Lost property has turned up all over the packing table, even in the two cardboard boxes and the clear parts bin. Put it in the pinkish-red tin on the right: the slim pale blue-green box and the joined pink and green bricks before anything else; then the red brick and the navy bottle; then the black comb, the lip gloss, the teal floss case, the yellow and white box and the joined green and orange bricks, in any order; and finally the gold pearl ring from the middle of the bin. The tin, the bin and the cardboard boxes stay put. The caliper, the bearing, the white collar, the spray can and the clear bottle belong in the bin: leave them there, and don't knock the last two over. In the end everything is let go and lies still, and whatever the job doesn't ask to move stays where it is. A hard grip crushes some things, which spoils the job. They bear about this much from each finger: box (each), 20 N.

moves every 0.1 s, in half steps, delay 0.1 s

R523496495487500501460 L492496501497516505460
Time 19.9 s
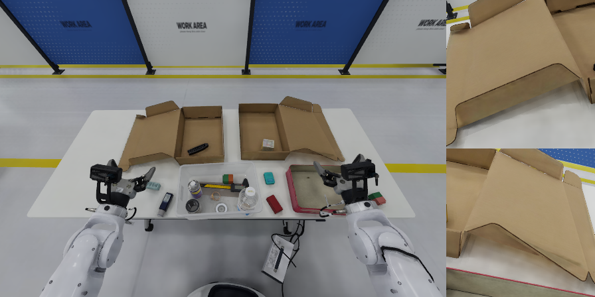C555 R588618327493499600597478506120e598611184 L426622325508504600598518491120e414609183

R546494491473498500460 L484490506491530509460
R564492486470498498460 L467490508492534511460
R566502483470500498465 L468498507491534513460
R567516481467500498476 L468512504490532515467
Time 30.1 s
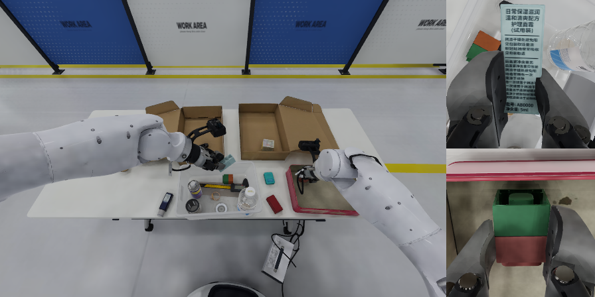C555 R580664330502594534600499498033e606594235 L504629323570571512548466419018e418541262

R497506500500500500514 L550502499490484493500
R499498502501500498511 L563502505486474488500
R499498502501500498507 L555500495490486490500
L546502498490488493500
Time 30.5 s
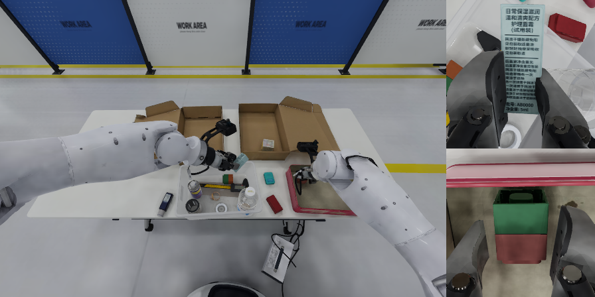C555 R580665330502594534600498498044e605594236 L514629322572568515555457428018e422544264

L546500508490482493500
L550500501491484491500e514528505
L529498501495490494500e504520501
L523498502496494495500
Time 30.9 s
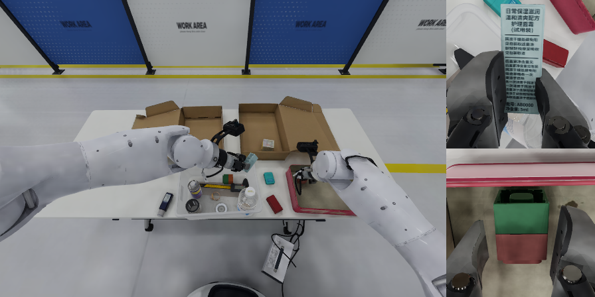C555 R580665330502594534600498498044e605594236 L521630323573566519560451437018e425548265

L524500505497494498500
L527498504497494498500
L521498505498496496500
L518498506498496496500
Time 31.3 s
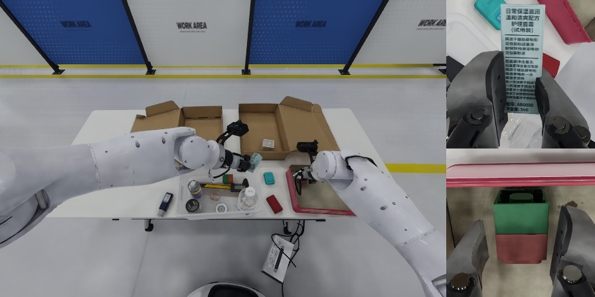C555 R580665330502594534600498498044e605594236 L525630324573565520562449441018e427549265

L517498504
L518498503498496499500
L517498504498494499500
L513498502
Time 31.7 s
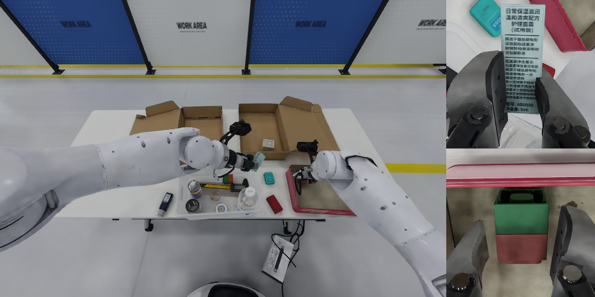C555 R580665330502594534600498498044e605594236 L528631324573565522564447444018e429550266

L506496502
L503498502
L503496502
L503496502
L502496501
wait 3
R497470498502504511500
R493442495503506520500
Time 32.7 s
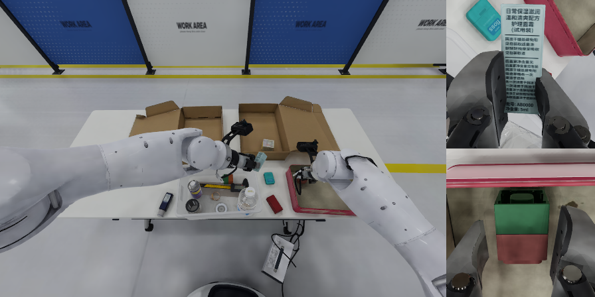C555 R579663330500594534600501498044e606594235 L529630324573565522564447444018e429551266

R489414492506510526500
R473406486507512532500
R457404482509512536500
R447410477511512537500
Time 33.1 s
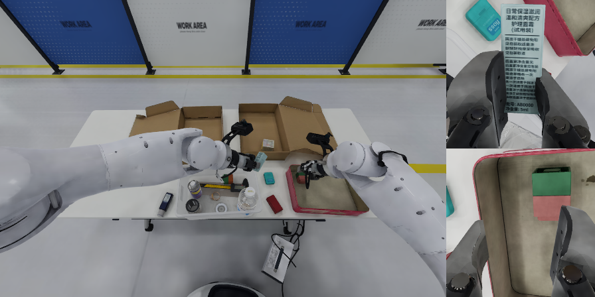C555 R573645328482590539597523490044e611594229 L529630324573565522563447444018e429551266

R437422478512514535500
R433428480513514534500
R424436483513512536500
R422442486513512536500
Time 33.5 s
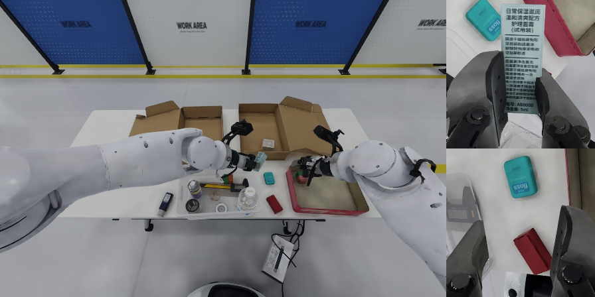C555 R559630324465580549587548485044e611598223 L529630324573565522564447444018e429551266

R428454491511512533500
R433462494511512530500
R449474496508510523500
R446486503509510526500
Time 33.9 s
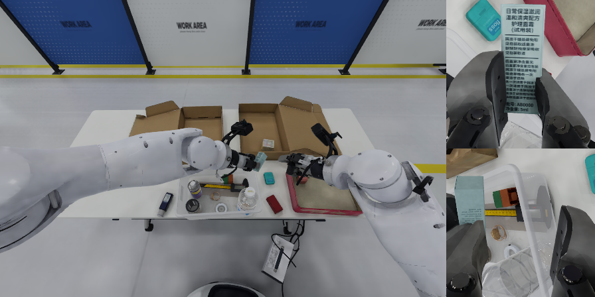C555 R546622323454567558574565483044e603606218 L529630324573565522564447444018e429551266

R442490513510510527500
R454498506507506522500
R472512515501504508500e461518497
R482524522
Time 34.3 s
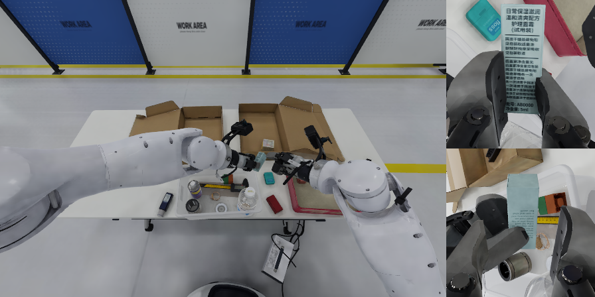C555 R537622326449557564563575483044e594611215 L529630324573565522564447444018e429551266

R482522522
R488518516
R490514515
R489514512
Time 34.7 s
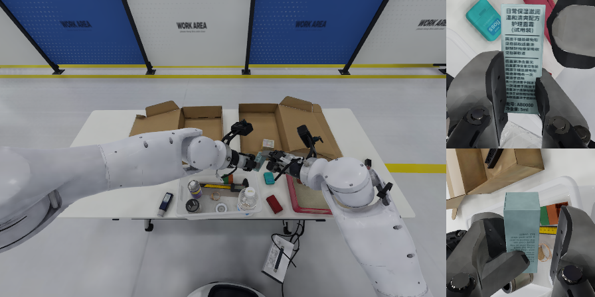C555 R533625329449557564563576483044e590612217 L529630324573565522564447444018e429551266

R492512511
R493512510
R493510510
R495508507
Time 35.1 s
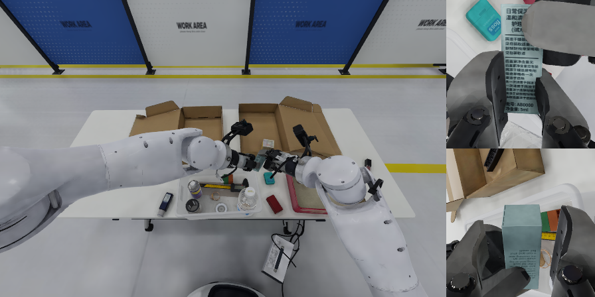C555 R532627331449558564563576482044e588612219 L529630324573565522564447444018e429551266

R497508505500500500495
R497508505500500500495
R498506503500500500491
R500504503500500500491
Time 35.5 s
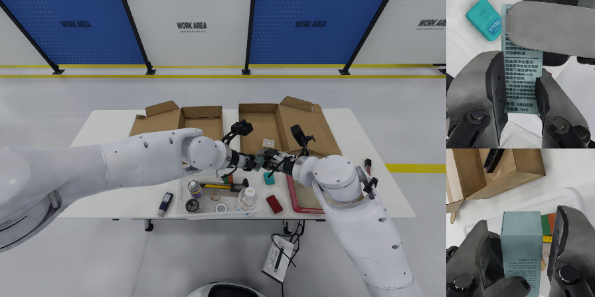C555 R531628332449557564563576483038e588612219 L529630324573565522564447444018e429551266

R500502500500500500491
R500502500500500500491
R500502500500500500491
R500502500500500500491
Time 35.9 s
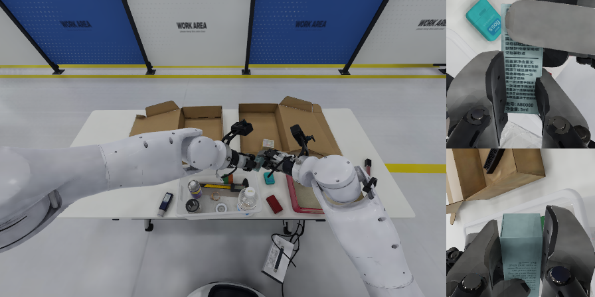C555 R531628332449557564563576483025e588612220 L529630324573564522564447444018e429550266

R500502500500500500491
R500500500500500500491
R500500500500500500495
R500500500500500500495 L500500500500500500517
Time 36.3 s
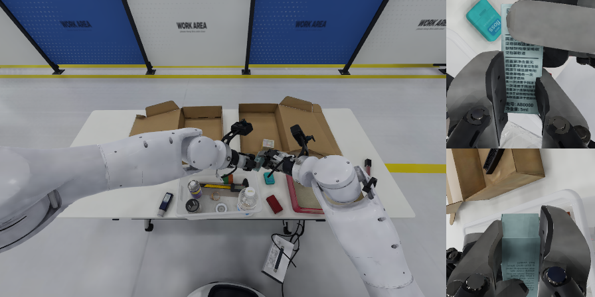C555 R531628332449557564563576483022e588612220 L529630324573564522564447444018e429550266

R500500500500500500495 L500500500500500500517
R500500500500500500506 L498498499500500500512
L496498499
L475488494
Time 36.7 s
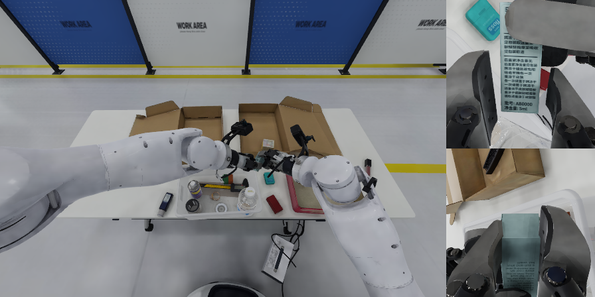C555 R531628332449557564563576483022e588612220 L529630324573564522563447444034e427550265

L454480489
R514510500500498497500 L435484488500500500511
R530518502497496493500 L430492485500502500511
R532518503496498495500 L448498487500502500507
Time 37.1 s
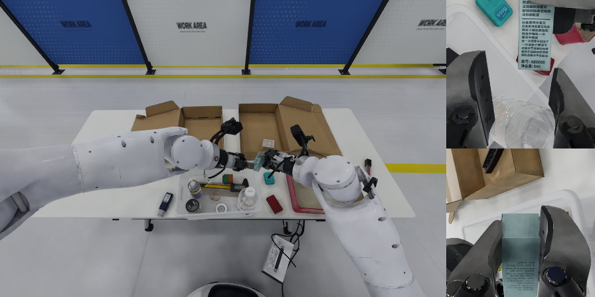C555 R533630332449559563565574483022e589611220 L517627322574564522563446444044e419547263

R542518503496494488500 L448502487500498503500e453500479
R556526501493490478500 L438504483503496507500e448498473
R551522504496492482500 L448504487501496506500
R546520501496492482500 L452502485501496508500
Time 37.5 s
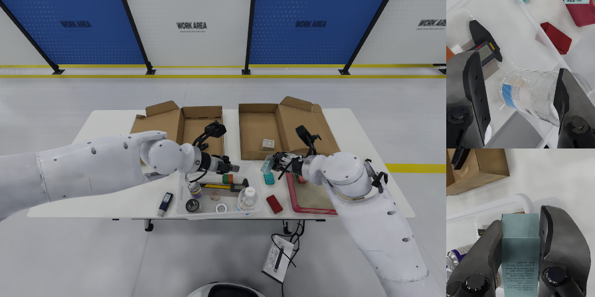C555 R542633333452565559573567485022e595608222 L506628320571566524566449445045e410546258

R557526496493490478500 L439506486501494513500
R549518500496492482500 L448506490500494510500
R550518499494492481500 L449508489502496511500
R559524493492488477500 L439510486501494516500
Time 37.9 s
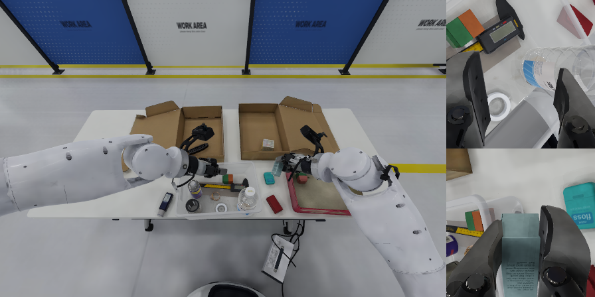C555 R551638332457574553582556488022e601604224 L496629318565571527572454448045e404543254

R548518498496492482500 L450506491500494510500e470502476
R547518496496492482500 L455506488500496510500e470506476
R557524492493490478500 L442512486500492514500
R554518497494494484500 L450510487499494512500
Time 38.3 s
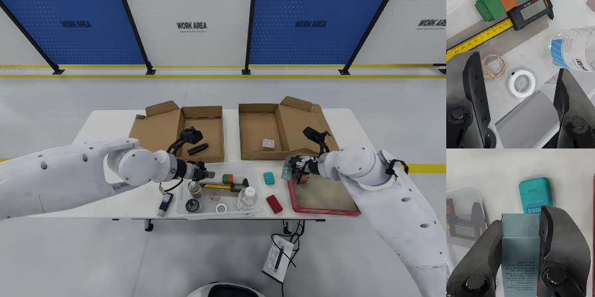C555 R562642331465581547590543492022e606600226 L484631316556577531579462452045e398542249

R548518495494492484500 L450510487499496512500
R557522492493490478500 L437514485498494516500
R550518496496494482500 L449512489498494513500
R546520494494492484500 L452512488498494513500
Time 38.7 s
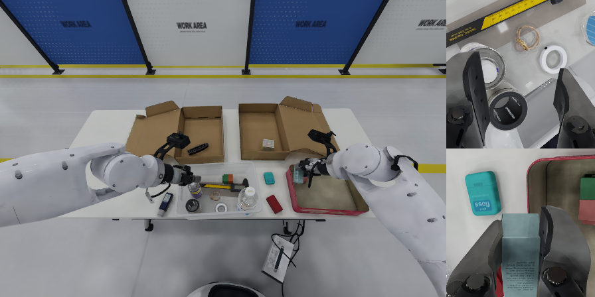C555 R571646330473586542595532496022e610596227 L474633313548582532584468456045e394541245

R556526491492490480500 L440516484498492516500e477504474
R551522494494494484500 L449514486498494513500e479506478
R547524496496492482500 L454516485496494512500
R555532495493490478500 L443522484496492517500
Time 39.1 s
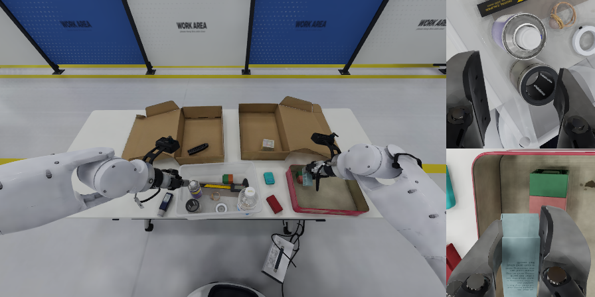C555 R579651328480591538598520502022e612594229 L463636311538586533589476461045e390541241

R547526496493494483500 L449518489497494515500
R544532500494494484500 L453522486497494515500
R548540502495490479500 L443530484496492519500
R536534501494494484500 L454526485495494514500
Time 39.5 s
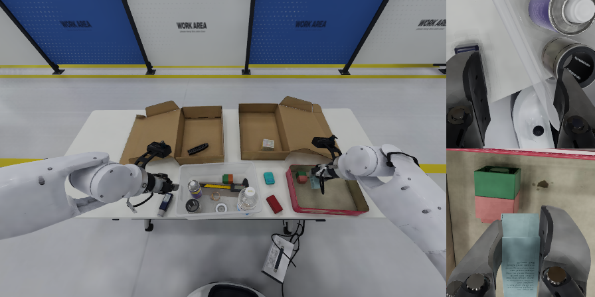C555 R589658328491594533600507507022e612592231 L452641308525591533593486467045e389541240

R522530503495496489500 L465530487496494512500e497514498
R518530506495496489500 L465536490497494515500e500516503
R518532503495496489500 L466540486494494515500
R509516504499498494500 L481522492496496509500
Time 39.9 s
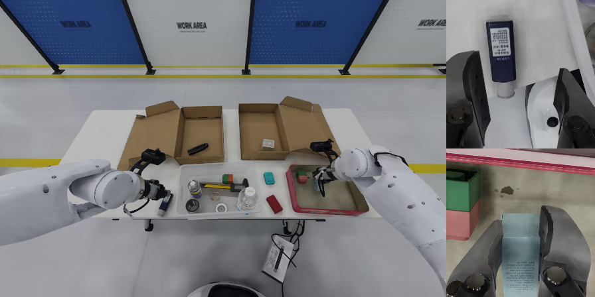C555 R593664329497595530599500510022e610592233 L445647306515594531596494471045e389543240

R506508502 L491522496498498506500
R504508501500500497500e504492505 L492526497498498506500
R504510501e503492507 L493528495498498506500
R509506501 L495522497
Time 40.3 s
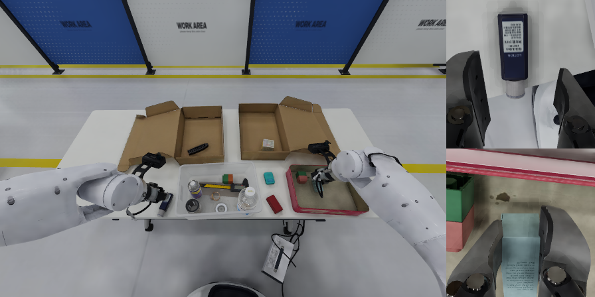C555 R593666329498596529599498511022e609592234 L443651305511595531596498473045e390544241

R509504501 L495520497498500503500
R504504501 L494518498
R503506500 L496518499499498504500
R502506501500498497500 L495518497
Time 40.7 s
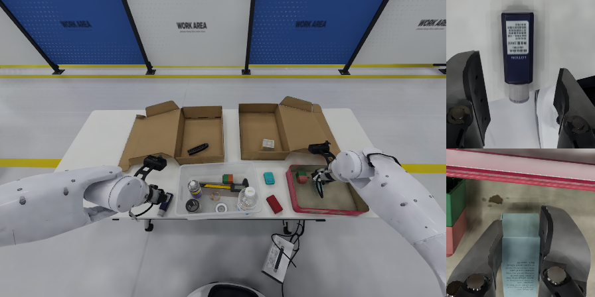C555 R594666329499596529599498511022e609591235 L442654305509595530597499474045e391545243

R502506501 L498512496
R503502500500500500514 L497506498
R503500500500500500512
R504500498500500500508
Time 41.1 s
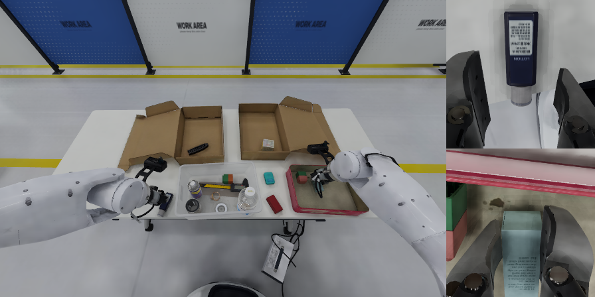C555 R594667329499596529599497512033e609591235 L442655305508595530597500474045e392546243

R504498501
R503498500
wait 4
R496476495
R493452493
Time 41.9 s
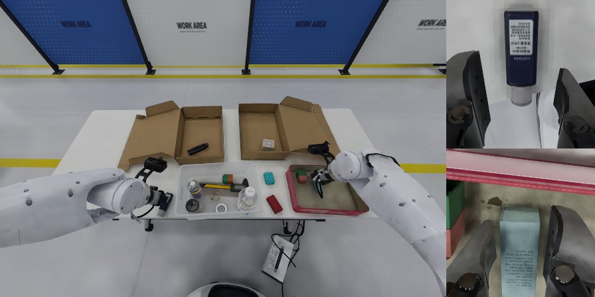C555 R594666328500596529599497511034e610591234 L442656305508595530597500474045e392546243

R470434484502498501517
R451430472502496501517
R438446466500490503511
R437462465500488503500
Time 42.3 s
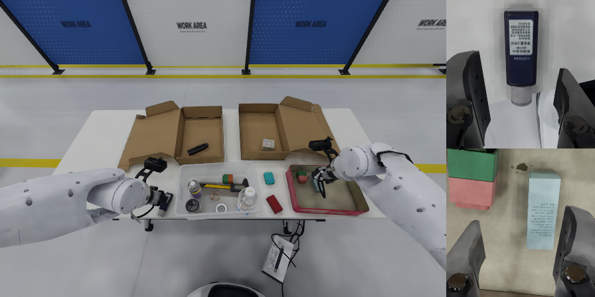C555 R587653324498596529599498514050e614589232 L442656305508595530597500474045e392546243

R457480474499492502500
R454486475499490502500e514484500
R445490466499486502500e514482500
R459490478501488498500
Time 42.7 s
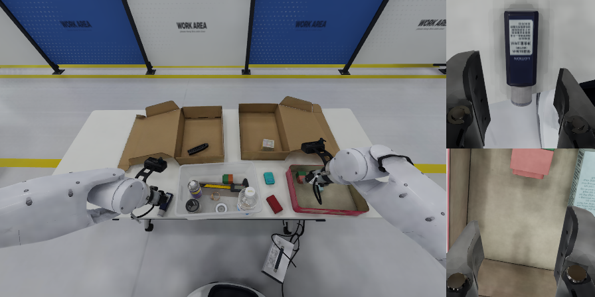C555 R577650318495596528598499521050e616588230 L442656305508595530597500474045e392546243

R455496478500488500500
R445498471498486499500
R456500476497490500500e504488508
R453504476499488502500e503488510
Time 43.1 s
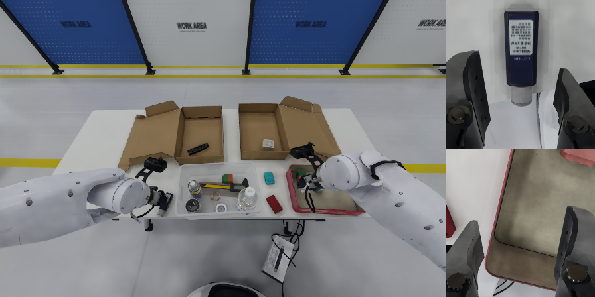C555 R567649313492596527596500528050e616587231 L442656305508595530597500474045e392546243

R450504474501484498500
R457504477498488499500
R461508479498490499500
R459510481498488499500
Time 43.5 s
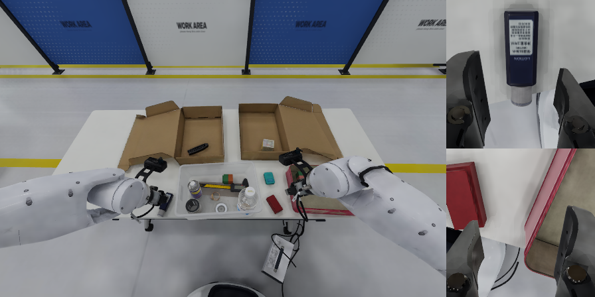C555 R560650309492596526594499535050e616586232 L442656305508595530597500474045e392546243

R450510477498486499500e496490517
R472508485500492500500e501484516
R481506492501494498500
R484510491
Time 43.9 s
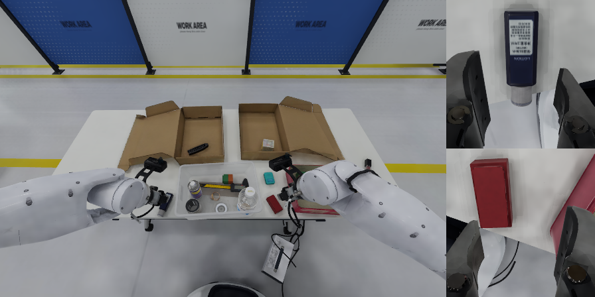C555 R554652306490596525591499541050e615585234 L442656305508595530597500474045e392546243

R478508489500496500500
R480508491500496500500
R483508493500496500500e499490512
R483508493e500486514
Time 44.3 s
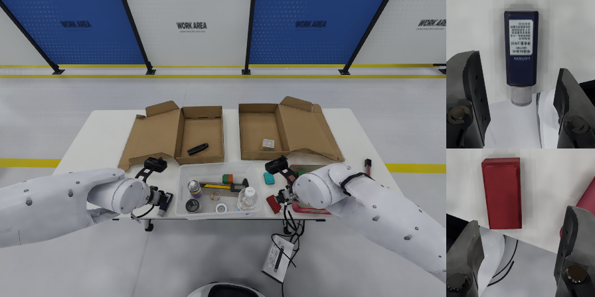C555 R550653304489596525590499543050e614585235 L442656305508595530597500474045e392546243

R489506495498496499500
R487506494
R491504496
R495502497
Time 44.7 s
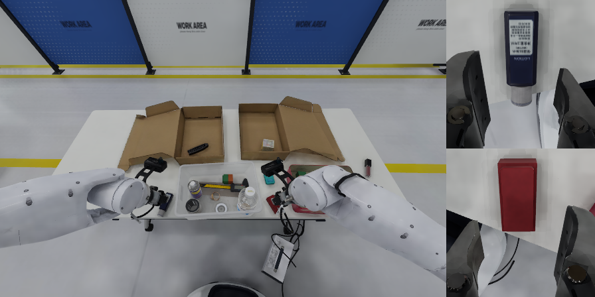C555 R548654303489596524590499544050e614584237 L442656305508595530597500474045e392546243

hold
hold
hold
R498524499 L500522490
R498540499 L497540483499500502500
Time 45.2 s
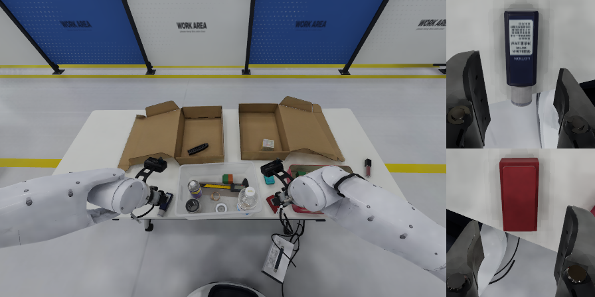C555 R548655303489596524590499544050e613585236 L442657305508595531597500474045e392547243

R502544494 L495542477
R502538497 L495534487
R501532498 L497530493
R501528498 L498526496
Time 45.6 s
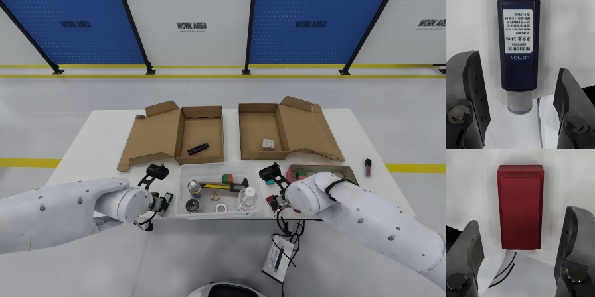C555 R548663303489596524590499544050e612587236 L442664301507595530597501474045e393550244

R500522500 L498520496
R500516500 L500514497
R500514500 L500512497
R500516500 L500512500
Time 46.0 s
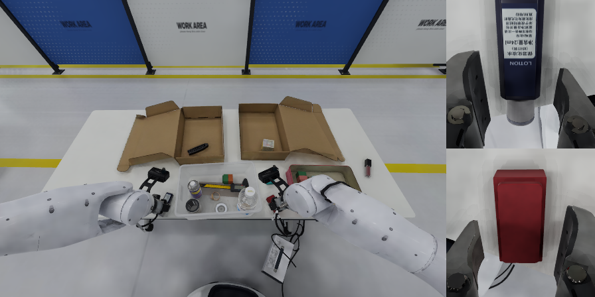C555 R548666303489596524590499544050e611588236 L442668301507595530597501474045e394552245

R501518498 L500514500
R501514498 L500512500
R500508500501498498494 L501508498500500500494
R500506500501498498494 L500504500500500500494
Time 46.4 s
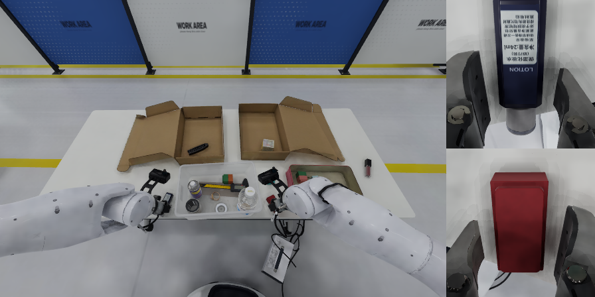C555 R548668303490596524589499545049e611589235 L441670301507595530596501474043e394553246

R500504500500500500488 L500502500500500500488
R499502502500500500488 L500500500500500500488
R499502502500500500488 L500500500500500500488
R500500500500500500488 L500500500500500500488
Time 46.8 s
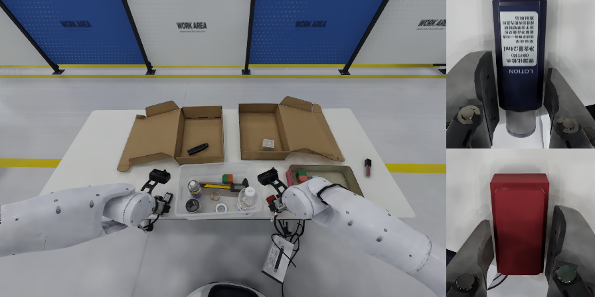C555 R548669303490596524589498545034e611589235 L441670301507595530596501474028e394553246

R502500501500500500488 L500500500500500500488
R500500500500500500488 L500500500500500500494
R500500500500500500494 L500500500500500500494
R504480501498504499494 L503476500499500494494
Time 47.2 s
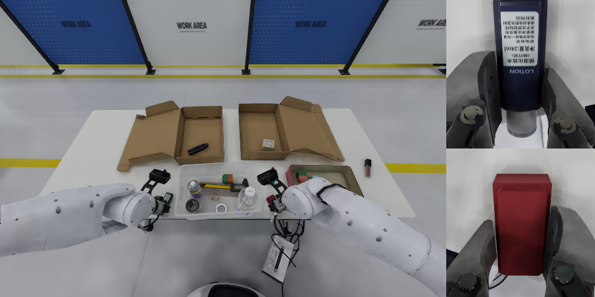C555 R548669303490596524589498545033e611589236 L441670301507595530596501474027e393552245

R508458503496508499494 L503454500501500488504
R519430511494510498504 L504424505501498481500
R532416518493512495500 L508408506502500477500
R554414528495516497500 L524392515501502474500
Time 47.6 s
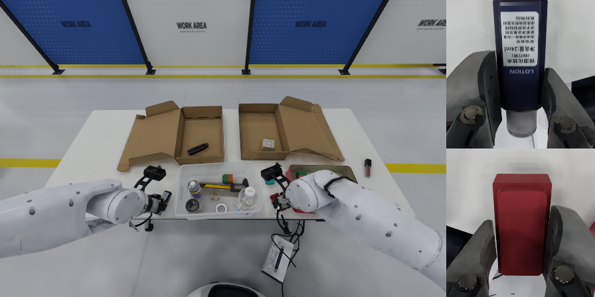C555 R552658303494598519592498539033e613585237 L443658301519594529596489473027e389548239

R568420531497518498500 L537388517501502471500
R570444530498516496500 L551408521503502475500e484494474
R556464525500512497500e524458505 L554436521501502481500e496506492
R551476519498510499500e522458503 L559450517500502483500
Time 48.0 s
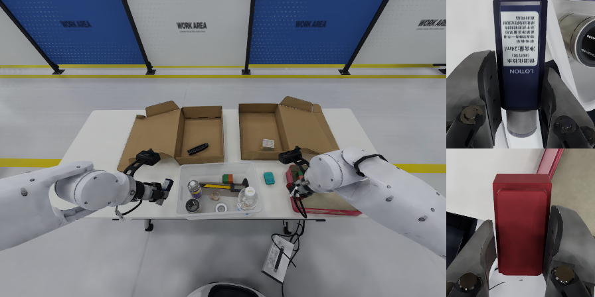C555 R564647308496598517596498529033e617578238 L452640304535589529592474471027e385544233

R538486515500506497500 L535470513500500490500
R538492515501506498500 L538478512500502490500
R550496516501508498500 L554474514498502486500
R551494519501508498500 L553474515499502487500
